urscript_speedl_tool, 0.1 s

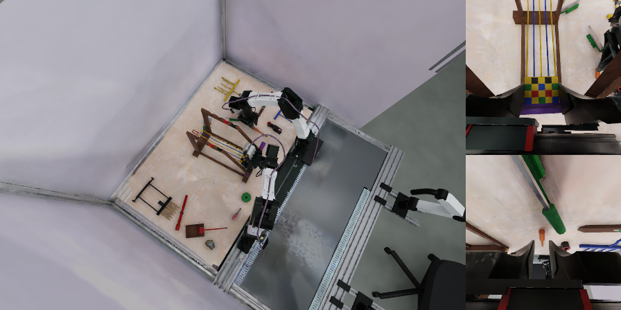R 132 1261 559, 13 98 -12, 56 2 83, 31. L 76 1182 328, -73 52 44, 50 -2 86, 72. Camera 1298, 1 96 28, 100 -1 0

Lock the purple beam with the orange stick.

speedl(in_tool([0.006, 0.002, 0.032, 0.00, 0.00, 0.00]), a=5) # right
rq_move(165) # right
speedl(in_tool([0.000, 0.000, 0.000, 0.00, 0.00, 0.00]), a=5) # left
rq_move(166) # left
